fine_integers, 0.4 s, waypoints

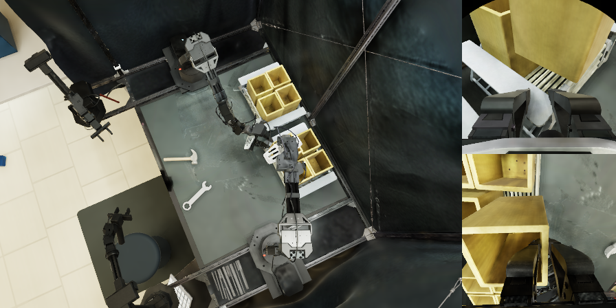R 155 -121 221, 0 4 -100, -99 -11 0, 7. L 176 -49 98, 62 -66 -44, -73 -68 0, 20. Camera -143 -323 1426, 10 22 -97, 91 -41 0
15485,-12140,22105,-23197,20714,432,723,17608,-4871,9776,21607,-9316,13520,1970

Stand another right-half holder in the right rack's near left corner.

16389,-11651,21125,-22597,21788,60,0,17393,-4511,8379,21865,-9514,13336,1962
